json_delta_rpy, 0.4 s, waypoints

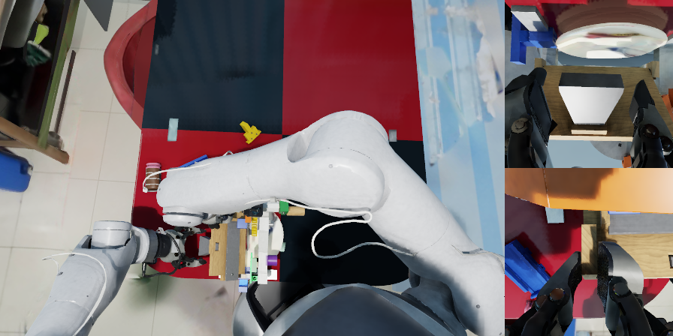R 361 -20 157, -15 -15 -98, -75 66 2, 13. L 335 83 98, -46 -52 -72, 77 -64 -3, 68. Camera 253 -33 994, 17 -14 -97, -64 -77 0

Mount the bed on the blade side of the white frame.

{"right": {"position": {"x": -1.7, "y": 2.6, "z": -1.0}, "rotation": {"roll": 0.4, "pitch": 0.1, "yaw": 0.1}, "grip": 0.00}, "left": {"position": {"x": 31.7, "y": 89.2, "z": 75.7}, "rotation": {"roll": 0.0, "pitch": -0.1, "yaw": 0.1}, "grip": 0.56}}
